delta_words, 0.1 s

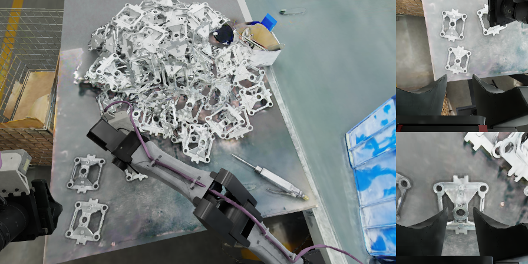R -203 725 271, -24 85 47, 90 2 43, 45. L -312 514 79, -6 78 62, 100 0 9, 46. Camera 763, 0 90 44, 100 0 0

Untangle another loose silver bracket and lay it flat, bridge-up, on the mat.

R down 22 near 7 tipnear 2 ccw 1 tipright 2 open 2 L open 1
